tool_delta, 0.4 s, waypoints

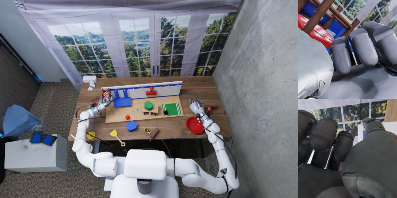R 381 1107 724, 31 27 91, 63 66 -41, 19, tips -53 -144 241, -51 -169 241, -21 -128 155, -1 -126 152, 16 -134 143. L -383 1189 843, -10 -31 95, 99 -5 9, 62, tips -79 138 218, -80 213 216, -33 154 119, -11 157 116, 4 170 108. Camera 1381, 0 83 55, 100 0 0

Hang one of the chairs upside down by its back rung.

R500500500500500500502t500500500i500500500 L495501499500500500458t500500500i500501500
